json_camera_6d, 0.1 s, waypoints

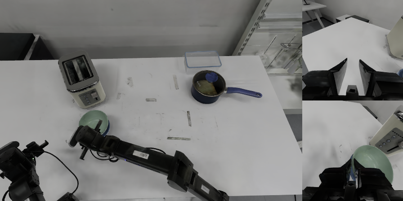R -290 154 805, -61 -6 79, 40 -88 25, 4. L -487 190 706, -56 -22 80, 73 -59 34, 34. Camera 862, 0 -51 -86
{"right": {"position": [-0.290, 0.154, 0.805], "rotation": [-0.680, -0.470, -0.563, 0.403, -0.881, 0.249], "gripper": 0.004}, "left": {"position": [-0.487, 0.190, 0.706], "rotation": [-0.399, -0.776, -0.488, 0.729, -0.591, 0.345], "gripper": 0.034}}

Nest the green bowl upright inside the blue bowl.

{"right": {"position": [-0.291, 0.163, 0.816], "rotation": [-0.686, -0.471, -0.554, 0.394, -0.881, 0.261], "gripper": 0.000}, "left": {"position": [-0.487, 0.189, 0.706], "rotation": [-0.392, -0.782, -0.484, 0.738, -0.582, 0.343], "gripper": 0.036}}
